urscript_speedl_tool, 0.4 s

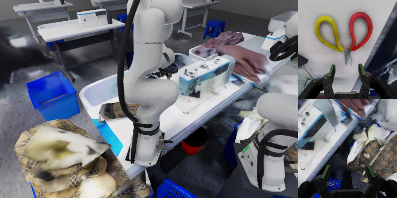R 667 362 753, 9 89 44, 98 0 -20, 86. L 132 683 1091, 24 93 28, -70 -3 71, 60. Camera 739, 0 64 77, 100 0 0

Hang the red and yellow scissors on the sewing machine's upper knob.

speedl(in_tool([0.000, 0.000, 0.000, 0.00, 0.00, 0.00]), a=5) # right
rq_move(0) # right
speedl(in_tool([-0.005, 0.003, 0.019, 0.01, 0.00, -0.12]), a=5) # left
rq_move(79) # left
